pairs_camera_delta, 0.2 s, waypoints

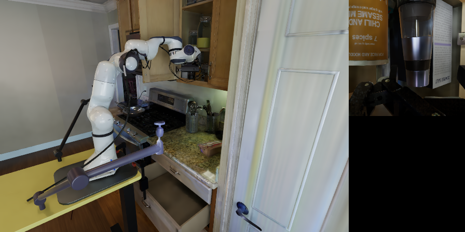R 129 -434 1462, 10 -3 99, -99 -3 10, 82. Camera 725, 0 -94 -34

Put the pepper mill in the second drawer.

position x=+14 y=-7 z=+28 rotation rx=-0.1 ry=+0.6 rz=+0.4 grip=-1
